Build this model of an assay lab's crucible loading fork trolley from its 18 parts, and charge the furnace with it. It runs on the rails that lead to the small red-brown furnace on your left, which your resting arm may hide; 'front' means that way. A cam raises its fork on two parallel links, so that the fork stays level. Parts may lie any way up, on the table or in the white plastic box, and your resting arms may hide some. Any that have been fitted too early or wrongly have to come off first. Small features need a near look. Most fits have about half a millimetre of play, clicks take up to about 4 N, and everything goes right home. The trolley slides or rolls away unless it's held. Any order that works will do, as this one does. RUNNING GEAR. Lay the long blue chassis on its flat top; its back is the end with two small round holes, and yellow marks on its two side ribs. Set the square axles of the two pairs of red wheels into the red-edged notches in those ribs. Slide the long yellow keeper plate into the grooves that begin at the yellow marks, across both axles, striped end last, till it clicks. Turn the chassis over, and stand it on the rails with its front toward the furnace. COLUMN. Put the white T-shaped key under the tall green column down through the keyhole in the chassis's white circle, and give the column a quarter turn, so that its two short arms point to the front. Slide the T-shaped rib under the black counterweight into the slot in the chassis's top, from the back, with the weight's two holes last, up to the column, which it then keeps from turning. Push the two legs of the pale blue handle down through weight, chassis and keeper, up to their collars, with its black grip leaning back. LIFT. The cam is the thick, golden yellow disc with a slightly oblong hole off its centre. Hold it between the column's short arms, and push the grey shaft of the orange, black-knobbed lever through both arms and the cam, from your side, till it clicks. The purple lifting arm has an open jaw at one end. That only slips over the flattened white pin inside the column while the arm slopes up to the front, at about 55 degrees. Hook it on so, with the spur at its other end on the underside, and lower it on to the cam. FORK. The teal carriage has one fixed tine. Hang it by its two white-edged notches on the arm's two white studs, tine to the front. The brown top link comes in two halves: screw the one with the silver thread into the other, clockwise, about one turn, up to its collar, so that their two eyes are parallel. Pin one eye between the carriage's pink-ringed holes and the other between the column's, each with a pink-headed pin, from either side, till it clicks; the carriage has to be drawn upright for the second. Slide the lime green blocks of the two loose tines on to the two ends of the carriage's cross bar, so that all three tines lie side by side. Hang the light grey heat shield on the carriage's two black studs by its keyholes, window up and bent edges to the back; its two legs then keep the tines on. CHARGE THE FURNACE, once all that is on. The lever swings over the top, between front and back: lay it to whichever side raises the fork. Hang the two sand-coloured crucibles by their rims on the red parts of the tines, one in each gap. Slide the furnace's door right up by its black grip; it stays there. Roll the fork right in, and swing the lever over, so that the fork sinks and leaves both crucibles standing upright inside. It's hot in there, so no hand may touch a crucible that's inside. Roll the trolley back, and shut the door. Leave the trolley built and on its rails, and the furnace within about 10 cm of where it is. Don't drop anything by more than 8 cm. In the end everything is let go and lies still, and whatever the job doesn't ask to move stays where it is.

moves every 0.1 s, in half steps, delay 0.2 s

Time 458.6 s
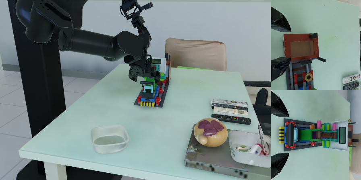C522 R513601526517564575598500478084e428528447 L521580647549586484470499405061e444458686

L487504574
L488504576501502502500
L489504575
L491510575
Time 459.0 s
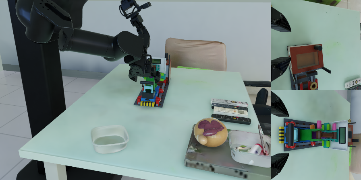C522 R513601526517564575598500478084e428528447 L518580662548586483468499405061e442454684

L491518573502502499500
L489522569
L488532565501502502500e520516507
L491540562e525526509
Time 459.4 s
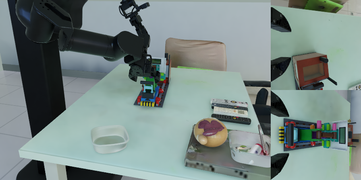C522 R513601526517564575598500478084e428528447 L517583677548586483467500406061e442455684

L487544559
L488550550501502502500
L490558545
L492560540
